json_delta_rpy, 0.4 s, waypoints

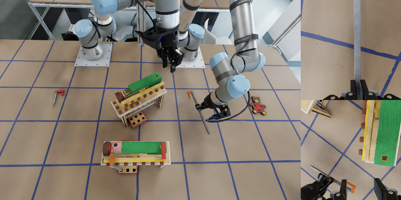R 450 130 361, 19 15 -97, -77 -59 -25, 44. L 515 346 98, -17 -9 -98, 29 -96 4, 10. Camera 869 24 809, -50 5 -87, 2 100 4

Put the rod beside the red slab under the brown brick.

{"right": {"position": {"x": -0.3, "y": 32.7, "z": -6.1}, "rotation": {"roll": 2.3, "pitch": -3.8, "yaw": 2.2}}, "left": {"position": {"x": -0.3, "y": -10.5, "z": 13.3}, "rotation": {"roll": -2.7, "pitch": 5.6, "yaw": 2.0}, "grip": 0.00}}
